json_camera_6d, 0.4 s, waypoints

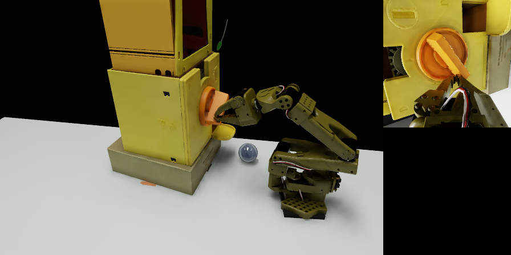R 53 -37 580, -77 15 63, 38 89 26, 0. Camera 446, -5 -86 -50
{"arm": {"position": [0.053, -0.037, 0.580], "rotation": [0.519, -0.433, 0.737, 0.379, 0.889, 0.256], "gripper": 0.000}}

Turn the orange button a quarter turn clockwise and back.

{"arm": {"position": [0.064, -0.015, 0.612], "rotation": [0.603, -0.407, 0.686, 0.319, 0.911, 0.261], "gripper": 0.000}}
